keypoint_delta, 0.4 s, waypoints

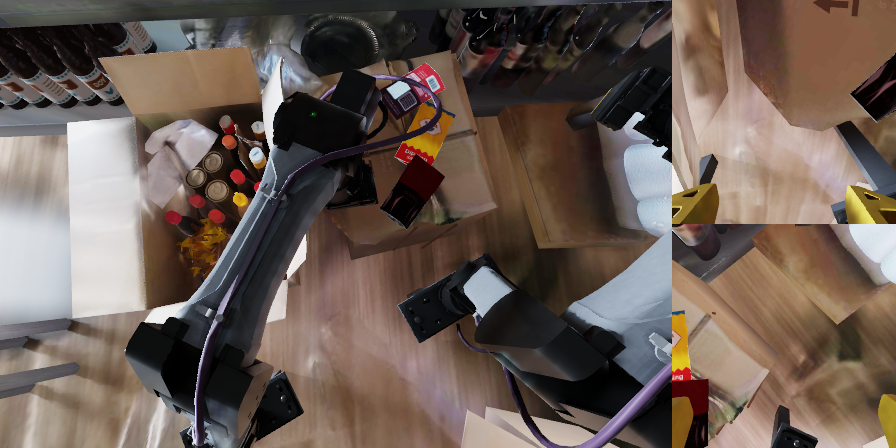R 379 386 201, 26 89 38, 81 1 -58, 93. L 0 541 168, 9 100 3, 99 -9 13, 60. Camera 1026, -1 97 23, 100 1 0

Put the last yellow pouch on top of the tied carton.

R500500500500500500500500500 L372486472471502540520498457
